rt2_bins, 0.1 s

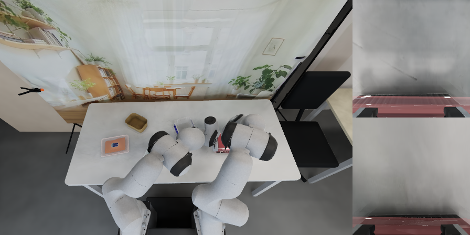R 465 -461 54, 0 25 -97, -100 2 1, 59. L 470 -301 55, 0 -26 -97, 100 -2 1, 58. Camera -148 -40 1255, 57 2 -82, 2 -100 -1

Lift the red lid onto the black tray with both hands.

0 129 128 133 127 128 131 63 127 128 134 128 128 131 63
